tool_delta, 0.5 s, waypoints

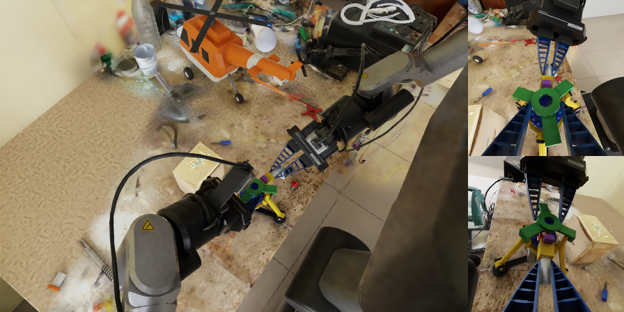R 100 615 295, -76 46 -46, -63 -31 71, 14. L 35 592 238, 62 52 58, 69 0 -73, 40. Camera 733, 0 88 48, 100 0 0

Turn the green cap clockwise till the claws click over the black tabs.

R500500500500500500486 L500499502490499506460
